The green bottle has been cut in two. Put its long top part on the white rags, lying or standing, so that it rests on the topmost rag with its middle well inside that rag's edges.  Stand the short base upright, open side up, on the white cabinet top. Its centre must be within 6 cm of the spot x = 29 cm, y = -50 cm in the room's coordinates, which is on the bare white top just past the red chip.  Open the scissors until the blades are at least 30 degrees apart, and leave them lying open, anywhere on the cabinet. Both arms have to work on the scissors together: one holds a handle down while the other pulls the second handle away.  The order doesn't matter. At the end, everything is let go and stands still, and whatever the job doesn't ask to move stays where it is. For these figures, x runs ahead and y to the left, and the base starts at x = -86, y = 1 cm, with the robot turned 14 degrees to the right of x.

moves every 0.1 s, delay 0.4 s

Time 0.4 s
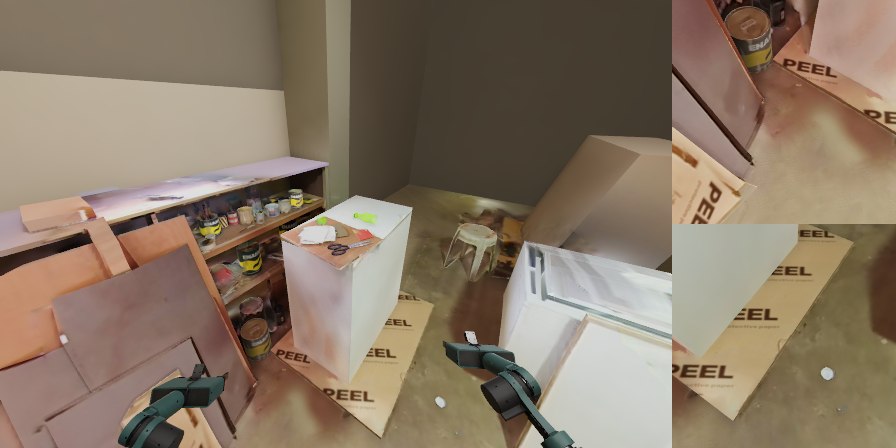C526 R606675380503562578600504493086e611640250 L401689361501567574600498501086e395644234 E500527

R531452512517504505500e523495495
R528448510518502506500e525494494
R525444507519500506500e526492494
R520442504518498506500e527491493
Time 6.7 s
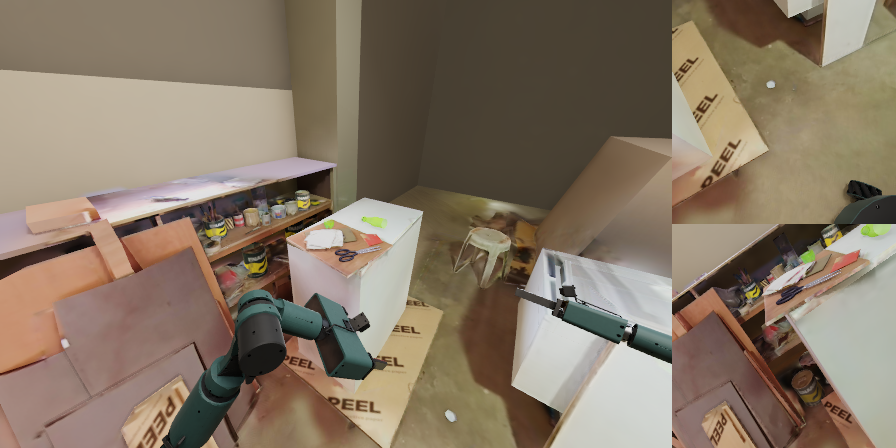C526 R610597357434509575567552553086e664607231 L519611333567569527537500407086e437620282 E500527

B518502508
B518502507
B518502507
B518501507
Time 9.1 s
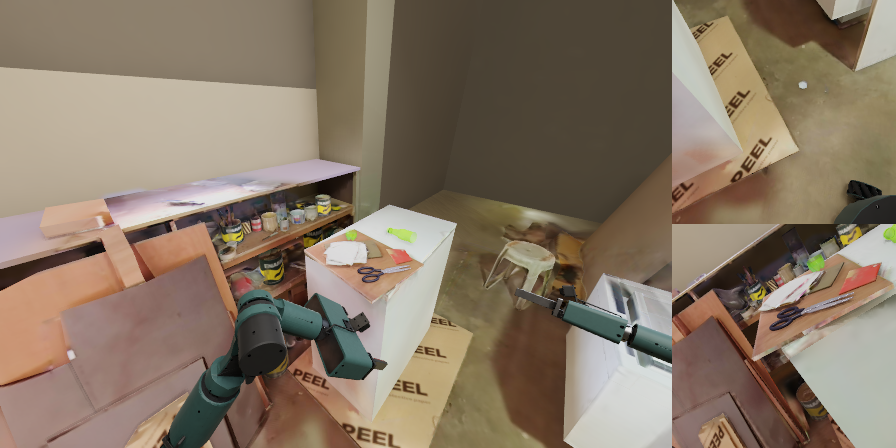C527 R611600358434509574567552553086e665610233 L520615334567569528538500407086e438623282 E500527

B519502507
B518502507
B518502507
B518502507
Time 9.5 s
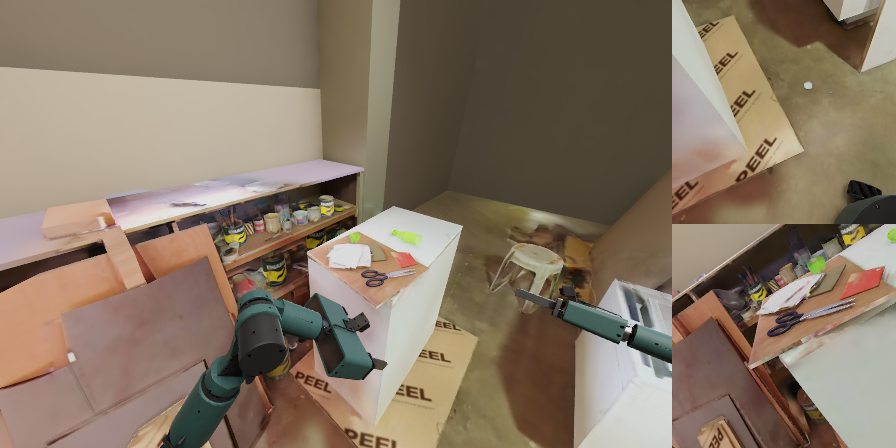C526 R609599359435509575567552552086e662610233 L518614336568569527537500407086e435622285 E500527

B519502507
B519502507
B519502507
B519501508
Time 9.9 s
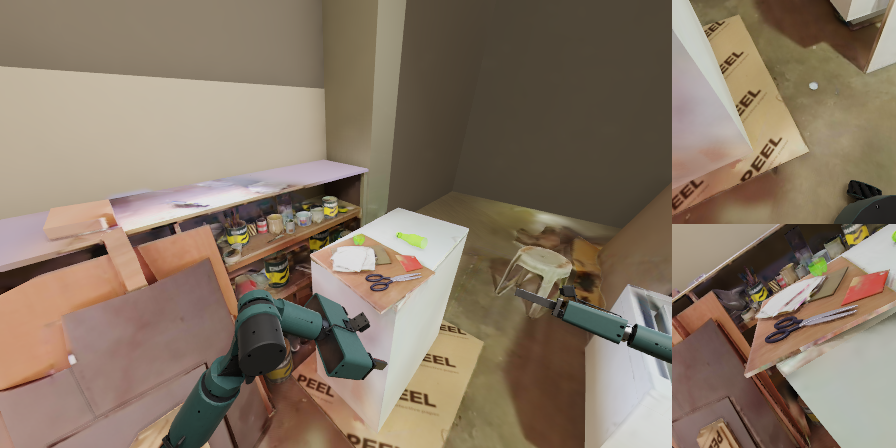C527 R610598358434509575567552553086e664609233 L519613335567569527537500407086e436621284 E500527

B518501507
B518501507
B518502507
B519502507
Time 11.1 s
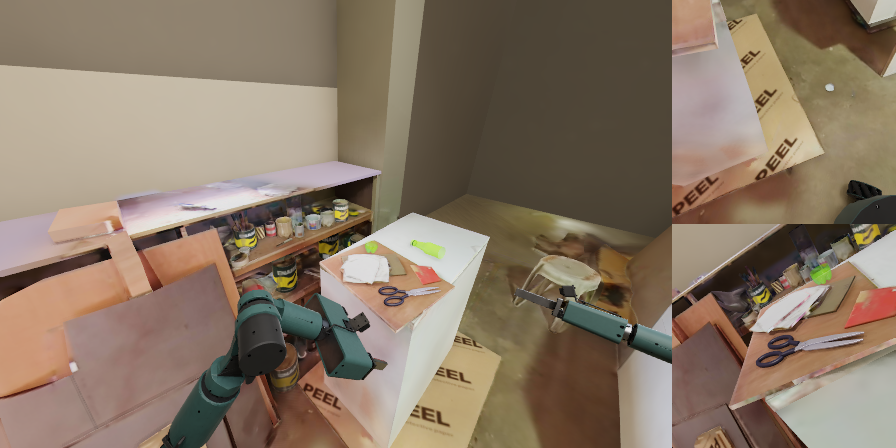C526 R605598362432509573566552554086e662608238 L515613336567569529540500408086e434621283 E500527

B519502507
B519502507
B519502507
B519502507
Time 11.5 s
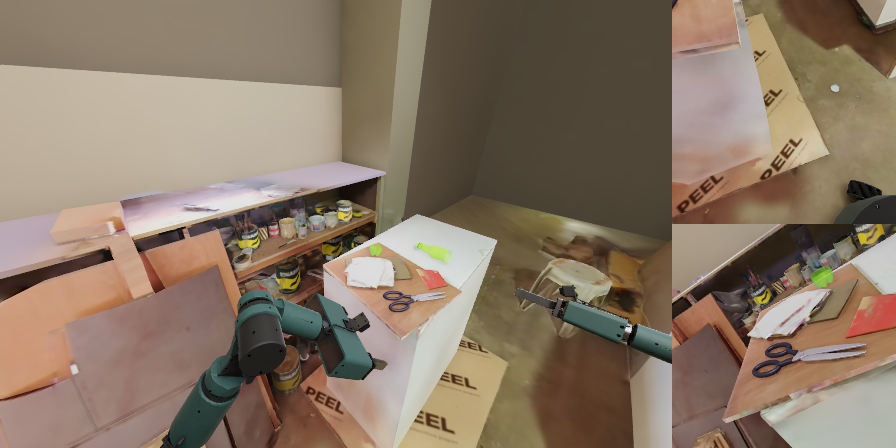C526 R609599358433509574566552554086e665610234 L519614333567569529539500408086e437622280 E500527

B519502507
B518501507
B518501507
B518501508
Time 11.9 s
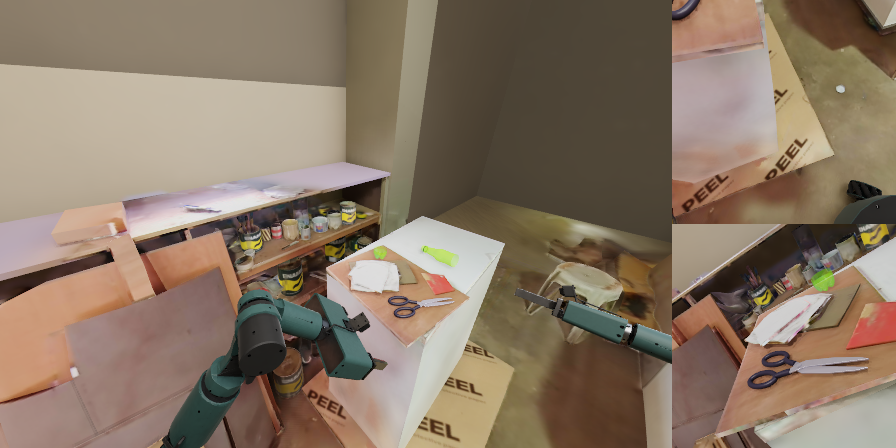C526 R610593359434509575567552553086e664604233 L519608335567569528538500407086e437616283 E500527

B519502507
B519502507
B519502507
B519502507
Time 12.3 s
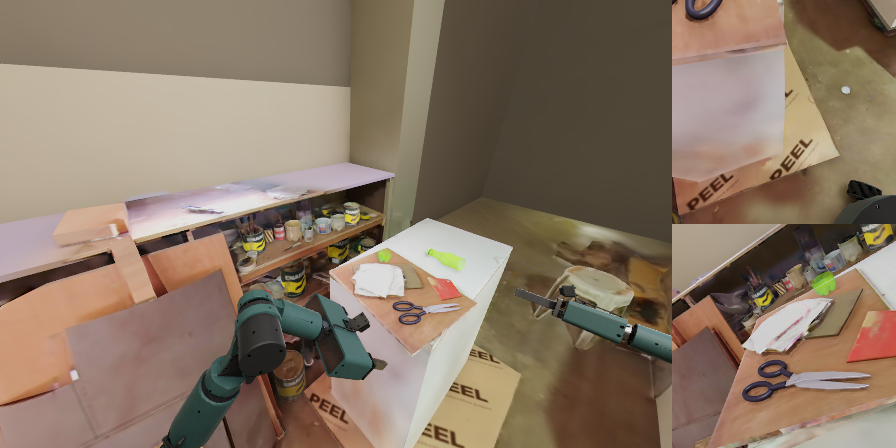C527 R605603356434509574566552553086e660613231 L514618332567569528538500408086e432626280 E500527

B519502507
B519502507
B519501507
B518501507
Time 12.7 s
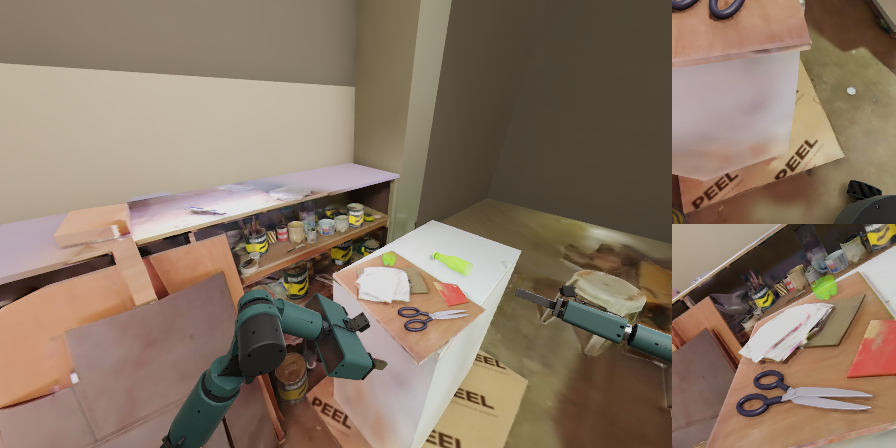C526 R608599358435509575567552552086e661609232 L516614335568569527537500407086e434622284 E500527

B518501507
B518502508
B518502507
B519502507
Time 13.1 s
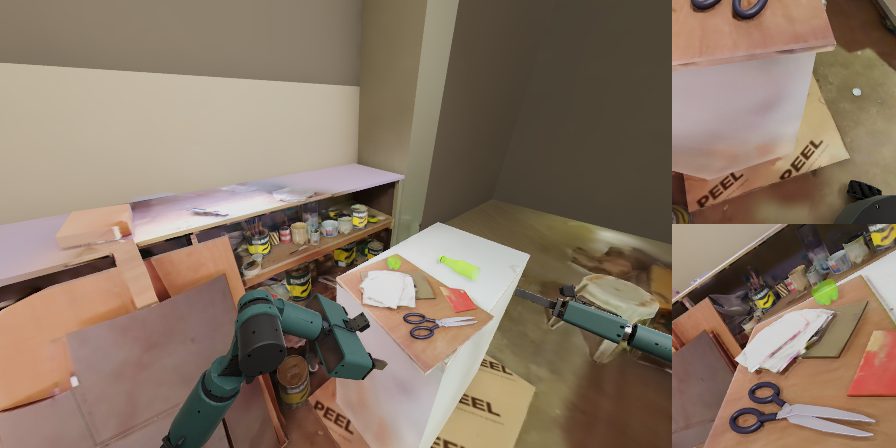C526 R610600359433509573566552554086e667610234 L520615333567569529539500408086e439623280 E500527

B519502507
B519501507
B519501507
B519501507
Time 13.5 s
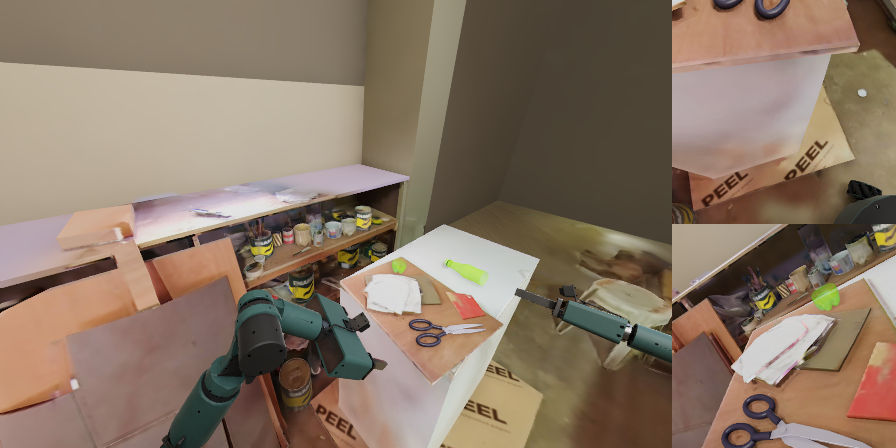C527 R609600356434509574566552553086e664611231 L518615332567569528538500408086e437623280 E500527

B519502507
B519502507
B518502508
B518502508
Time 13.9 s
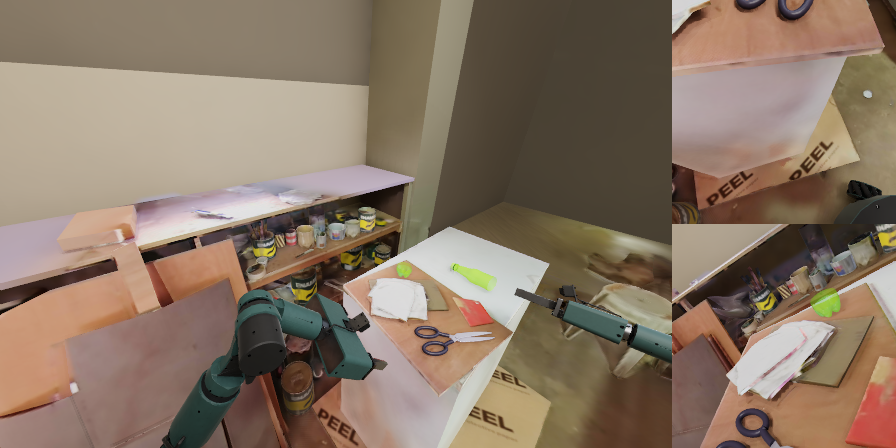C527 R611601361434509574567552553086e665611236 L520616337567569528538500407086e438624285 E500527

B518501507
B519501507
B519501507
B514501505
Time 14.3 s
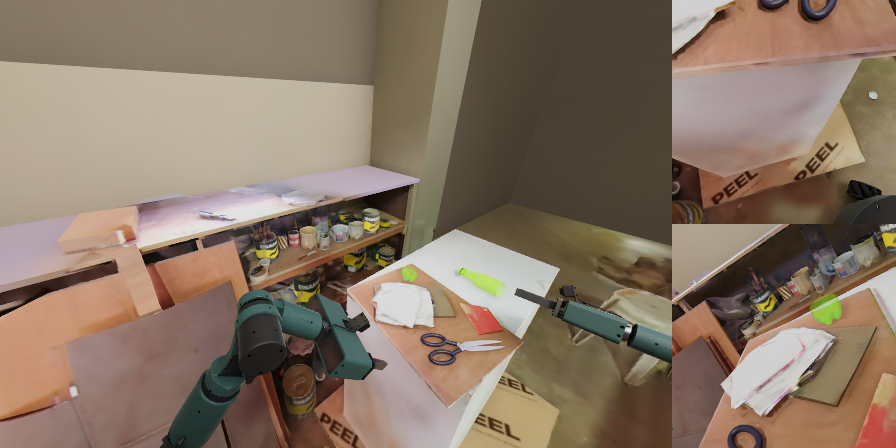C526 R608597359434509574566552553086e663608234 L517612334567569528538500408086e435620283 E500527

B509501503
hold
hold
hold
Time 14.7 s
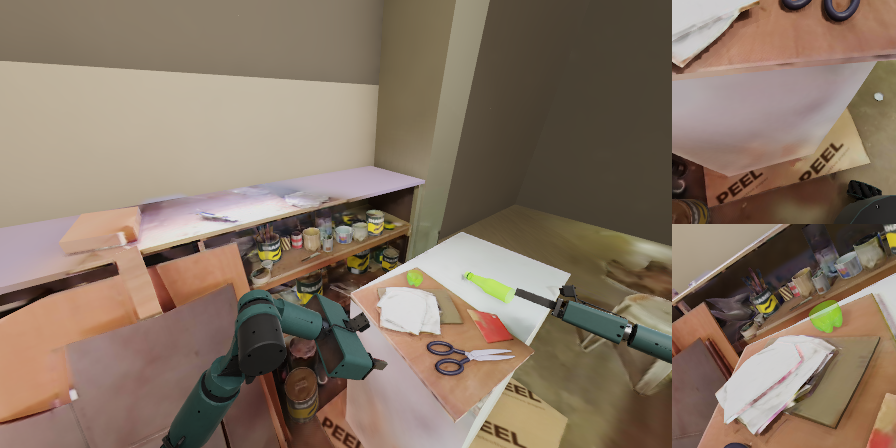C526 R609597358434509574567552553086e664607232 L518612334567569528538500407086e436620282 E500527

hold
L504501500500501500500e501499501
L516503501500504499500e504497501
L531506500501507498500e509494501
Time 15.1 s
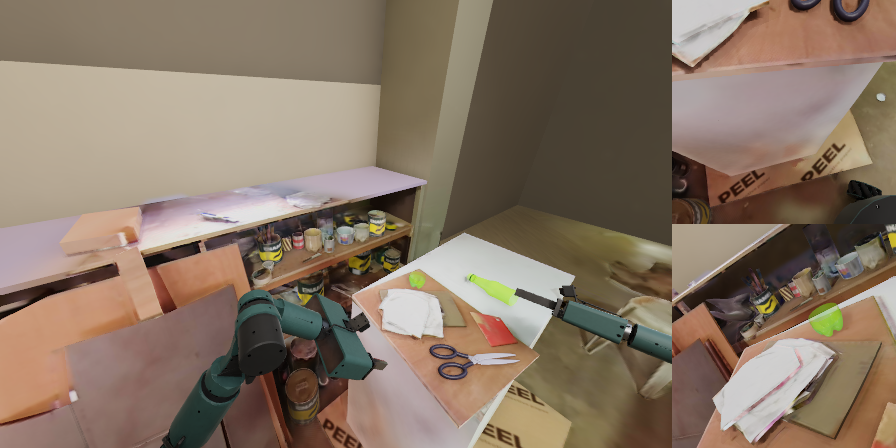C526 R610600359435509575567552552086e663610233 L519615336568569527537500407086e437623286 E500527

L542507499501509497500e513491501
L550509498501510497500e516489501
L554511497501510496500e518487501
L553513495501509495500e517487500
L549514493500508495500e516487500
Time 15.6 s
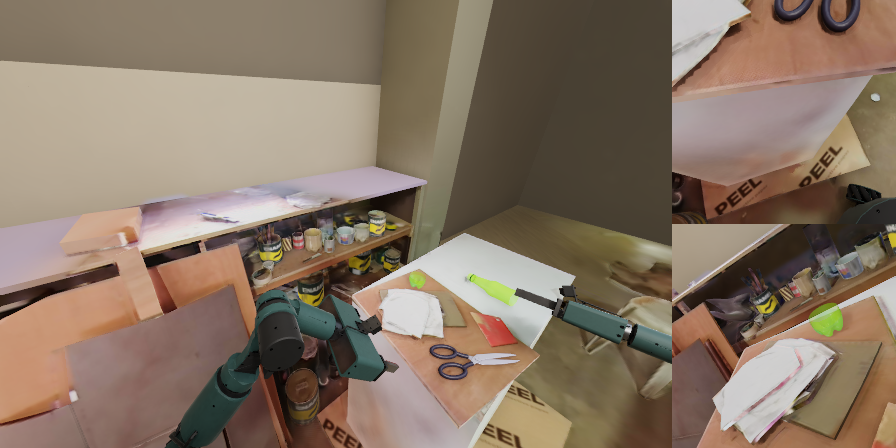C526 R610600359435509575567552552086e663610233 L531619336571567521528500404086e440621286 E500527

L544513493500507496500e516486500
L536510493500505496500e514488500
L526507495500504497500e510491500
L515505497e506494500
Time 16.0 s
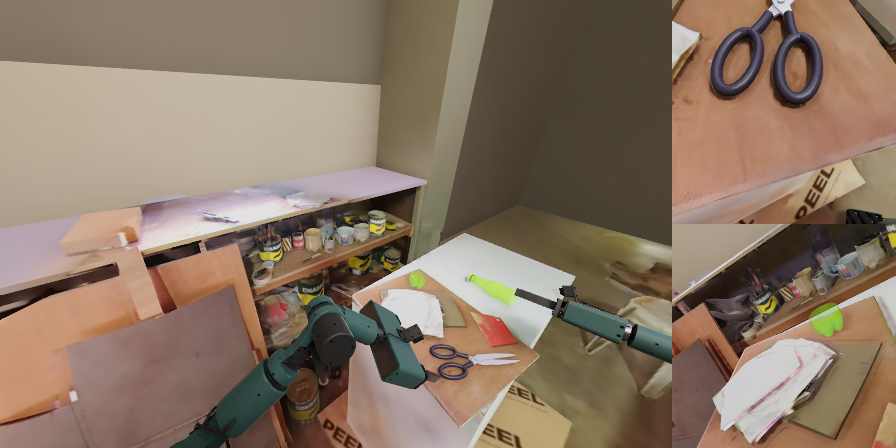C526 R610600359435509575567552552086e663610233 L554625334578562511514500401086e447616286 E500527

L506501499e502499500
hold
hold
hold
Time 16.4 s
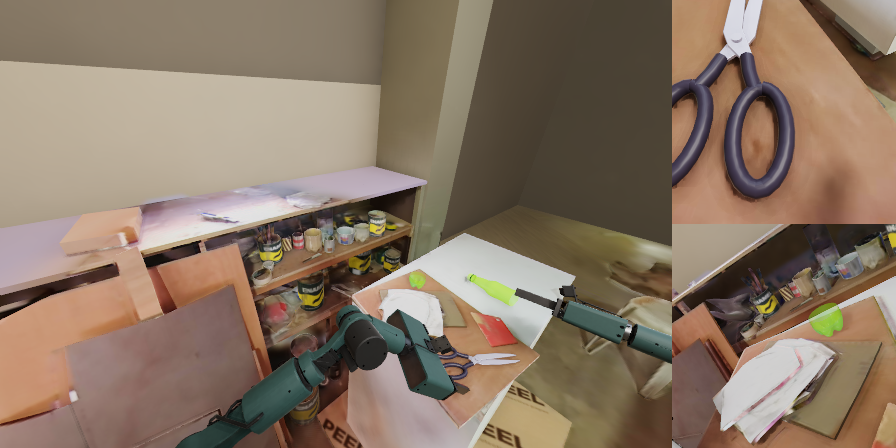C526 R610600359435509575567552552086e663610233 L565629332580559506508500400086e451612286 E500527

hold
R499500499e500501500
R495501499498499502500e499501502
R491502499496497503500e499502506
R486502499495496503500e498503509
R481504498494495504500e497504511
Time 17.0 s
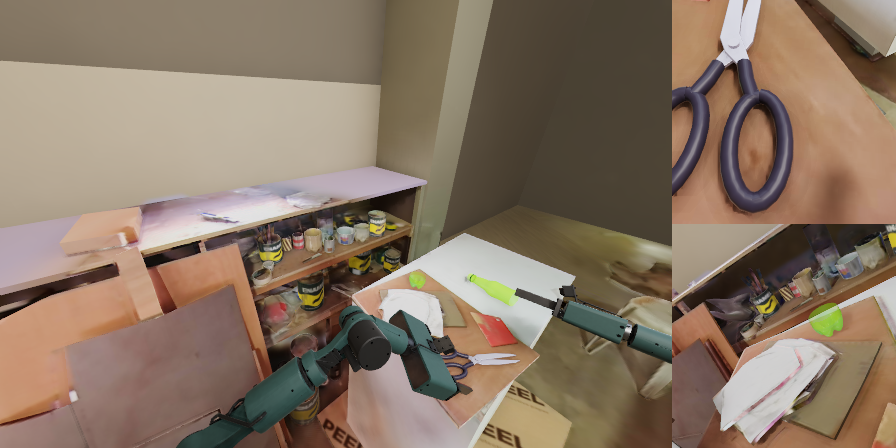C526 R610600359435509575567552552086e663611234 L566628332580559506508500400086e452611286 E500527

R478506497492493505500e496504513
R475506496490492505500e496504516
R473507496489492505500e495504518
R471508495487492504500e495503520
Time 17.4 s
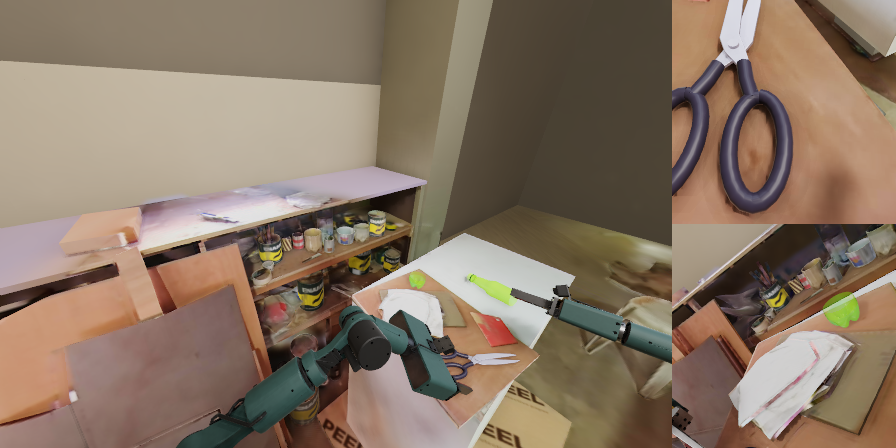C526 R603601358429511569560562551086e662612238 L566628332580559506508500400086e452611286 E500527

R470509494485491503500e494503522
R470510494484491503500e493502523
R470512493483492502500e493501523
R471513492482493500500e493500525
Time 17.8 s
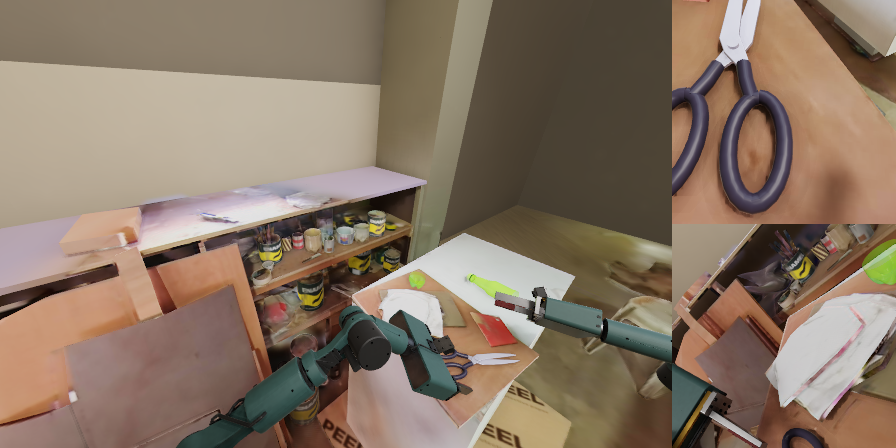C526 R593604356421516559550574546086e660613244 L566628332580559506508500400086e452611286 E500527

R473513491481493498500e492498526
R476513492480494497500e492497527
R479514493480496495500e491496527
R482514493480497494500e491494527
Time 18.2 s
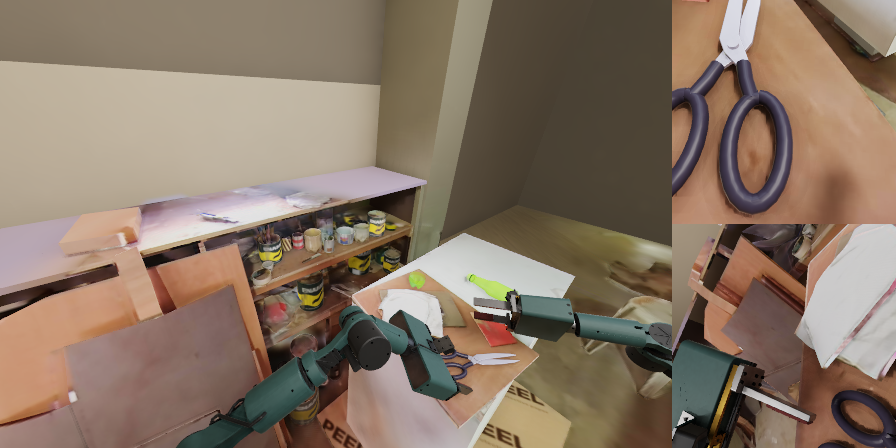C526 R580610353414527543542586529086e657613255 L566628332580559506508500400086e452611286 E500527

R485514493481499492500e492492526
R488513494482500491500e491491526
R492513495482501490500e491490525
R495512497483503489500e491488524
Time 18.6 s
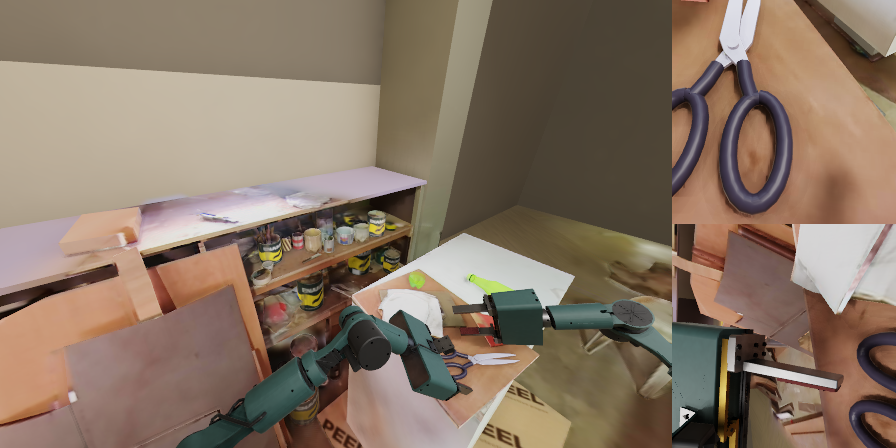C526 R570617349415546524548588500086e654611268 L566628332580559506508500400086e452611286 E500526

R498510498484505488500e492488523
R501509499485506488500e492488521
R503507500488506489500e492488519
R505505500490506489500e493488517
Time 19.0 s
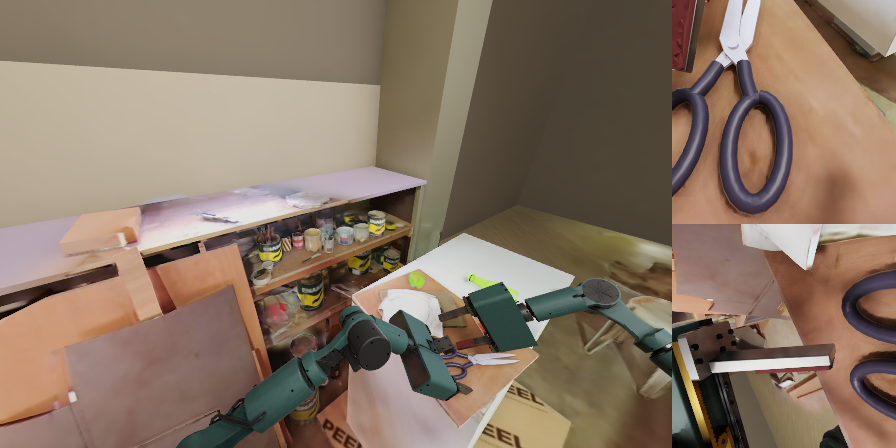C526 R567623347424564511560576474086e650607278 L566628332580559506508500400086e452611286 E500526

R505504501491506489500e493488516
R505503502492507491500e494490514
R505502502494506492500e495491510
R505501502495505493500e496493509
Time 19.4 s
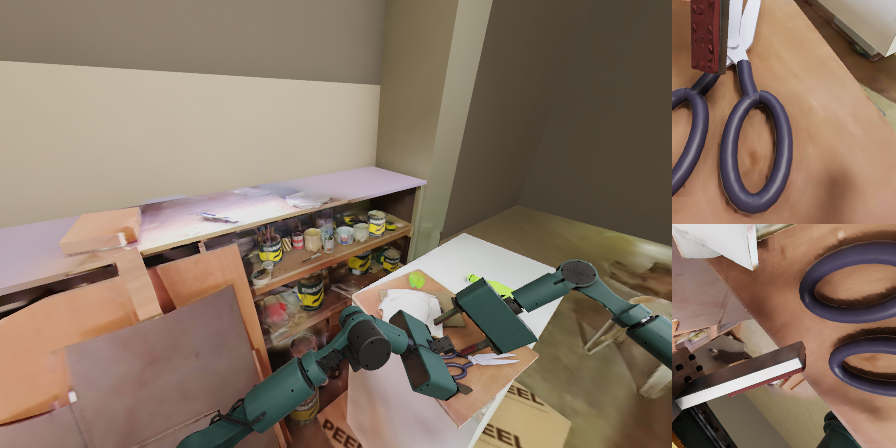C526 R568626347437577505568558455086e647602286 L566628332580559506508500400086e452611286 E500527

R504500501497504495500e497495506
R502500501499502498500e499498503
Re499499501
hold
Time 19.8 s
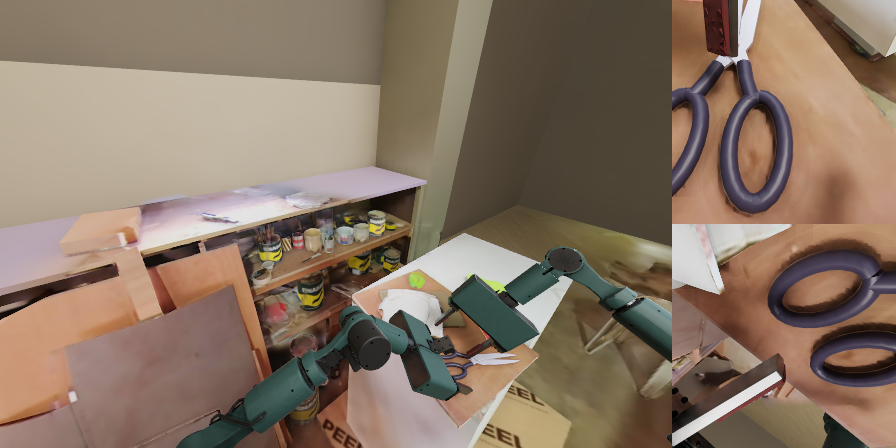C526 R571626347445584502569546444086e645598290 L566628332580559506508500400086e452611286 E500527

hold
hold
hold
R498504500500500500460 L502503499500500499460
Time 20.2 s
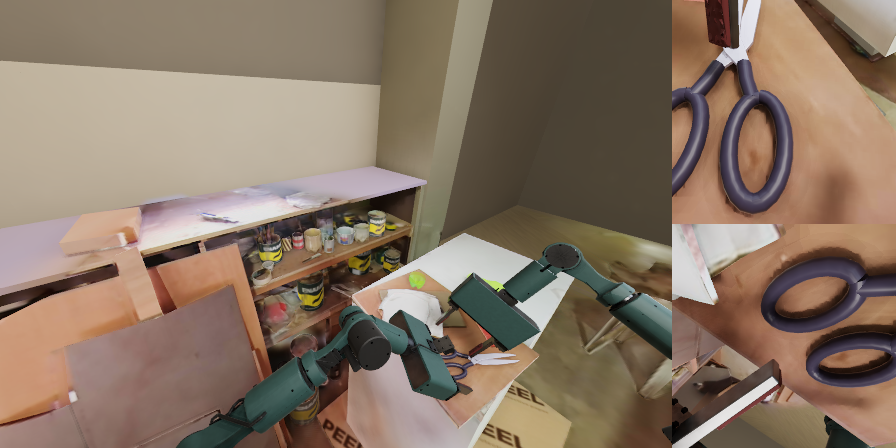C526 R571626348447585502569545443086e645598291 L566628332580559506508500400086e452611286 E500527

R496507500500500500460 L504505499500501499460
R495508501500500500460 L504505500500501500460
R496508501500500500460e489513501 L504504500500500500468
R498505500500500500460e488514501 L503503500500500500482
R497504500500500500478 L503503500500500500494
R496505501 L503503500
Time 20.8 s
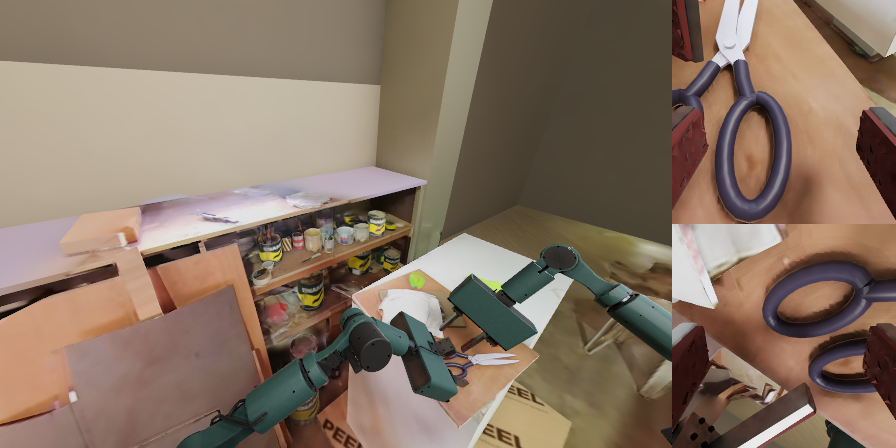C526 R570629348447585503569545443032e643599291 L567630331581559506507500400034e452611286 E500527

R497506501 L503503500
R499504500e492509501 L502502500
R499503500e490510501 L502501500
R497503500 L502502500
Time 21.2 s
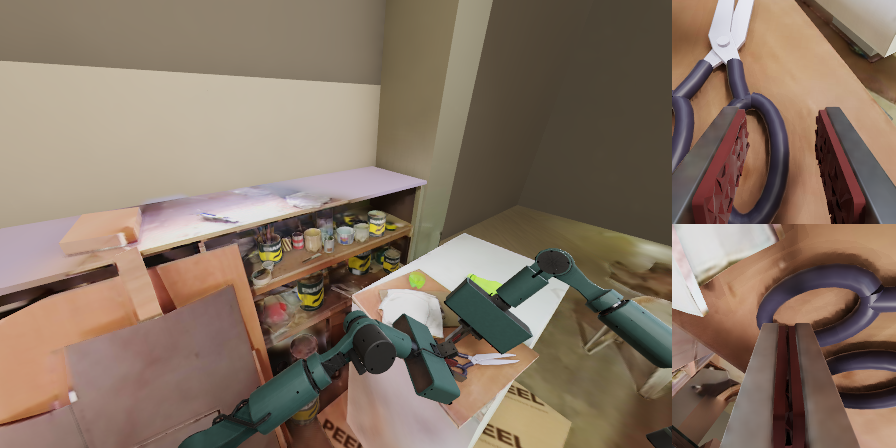C526 R569631348447585503569545443000e641603291 L568631331581559506507500400023e453610286 E500526

R497504500 L502502500
R498504500 L502502500
R499502500 L502501500
R500502501e492507501 L501502500
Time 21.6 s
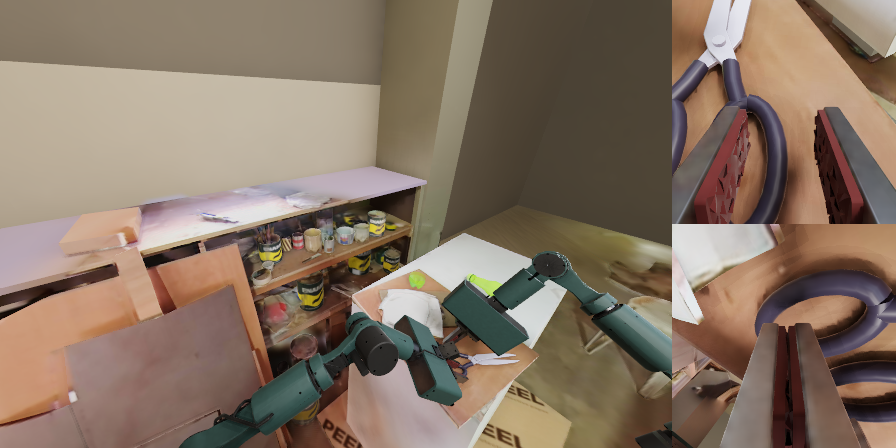C526 R568633348448585503569544442000e638605291 L569632331581559506507500400022e453610286 E500526

R499503500e491509500 L500503500
R499503499 L500503501
R500503500 L500503501
R500503500 L500503500
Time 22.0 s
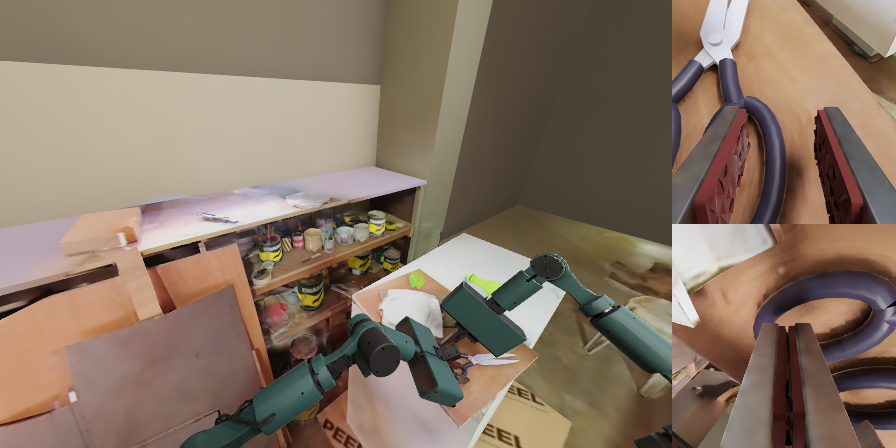C526 R568634349448585503569544442000e638606291 L570633331581559506507500400022e454609285 E500526

R500503500 L500503500
R500503500e493506500 L500503500
R500503500e492507500 L500503500
R499503500 L500503500
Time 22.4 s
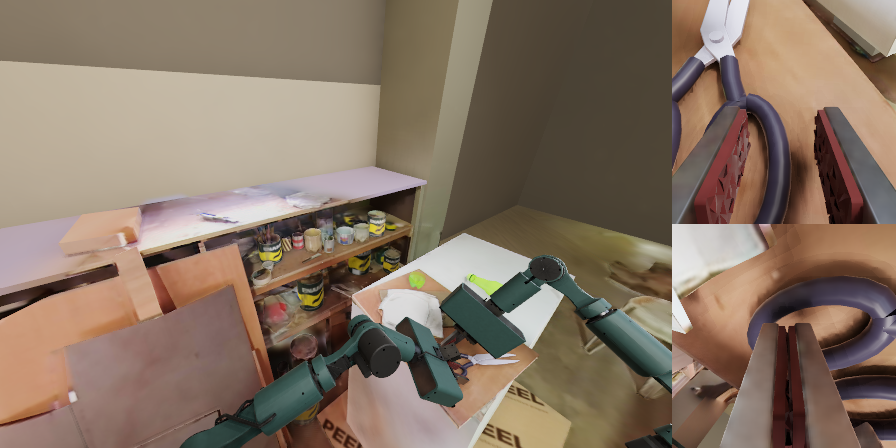C526 R567635348448585502569544442000e636609291 L570634332581558506507501400022e454610285 E500526

R500502500 L500502500
hold
hold
hold
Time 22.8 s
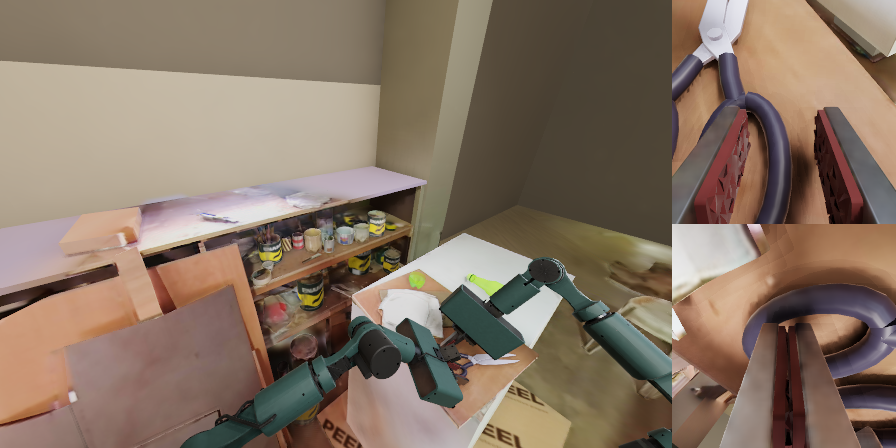C526 R567636348448585503569544442000e634610290 L570635332581558506507501400022e454610285 E500527

R500501500 L499501500
R501501501 L498502500
L499503500
L499503500
R500501500 L498503500
Re494505500 L498503500
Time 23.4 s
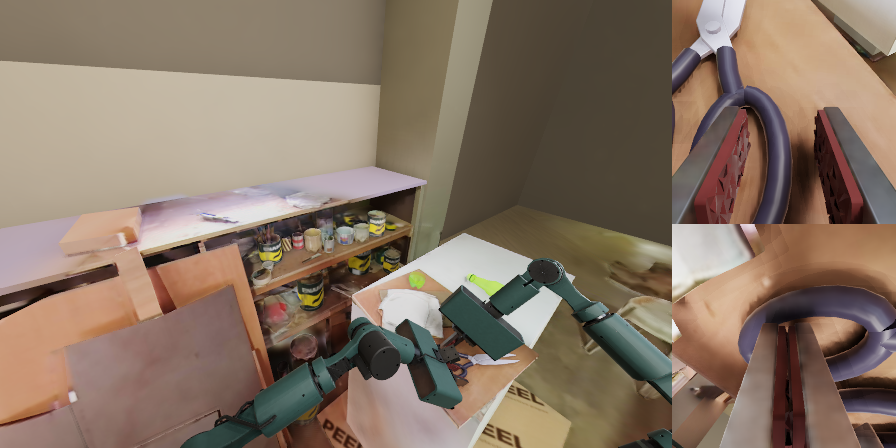C526 R567636348448585502569544443000e634610290 L570636332581559506507500400022e453610285 E500527

Re494504501 L499502500500501500483
L500500500500501500483
hold
hold
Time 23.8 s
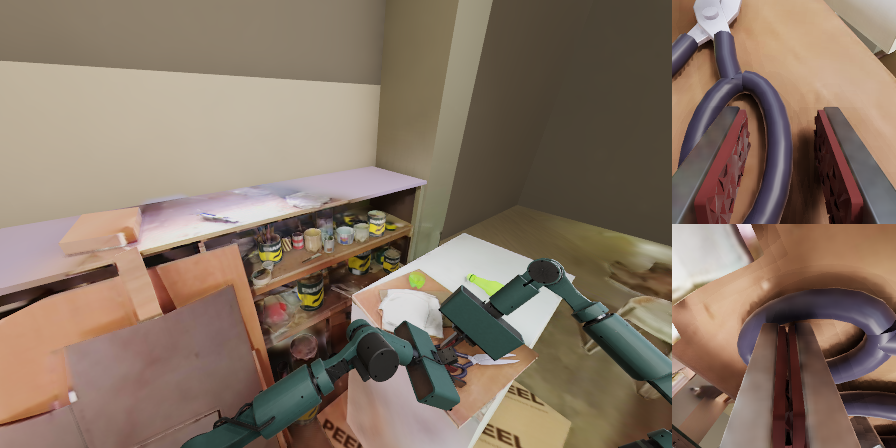C526 R567636349448585503569544443000e634611290 L569637331581558506507500400016e453611285 E500527

hold
L500500497500498500491
L500500495500496500491
L500501492500495500491
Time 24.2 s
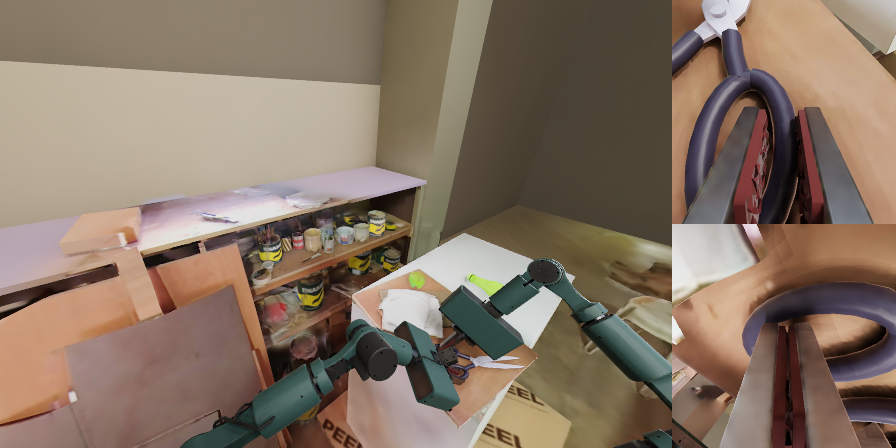C526 R567637349447585503569544443000e633611290 L570637331581558505506500400009e453611285 E500527

L500501491500493500491
L499501489500492500491
Re494504501 L499501487500491500491e508514469
Re493504501 L500501488500491500491e511512466
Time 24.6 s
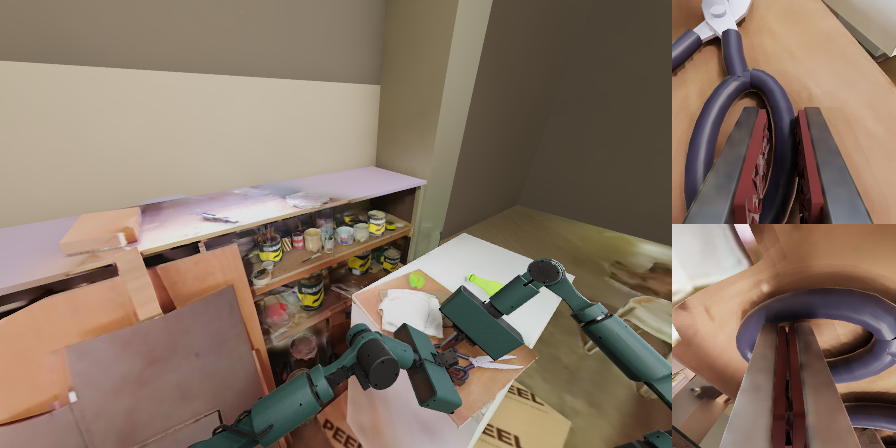C526 R567637348448585503569544443000e633612290 L569637330581558510512500401009e453614281 E500527

L500502488500492500491
L499501490500493500491
L500501491499494500491
L500501494500496500491
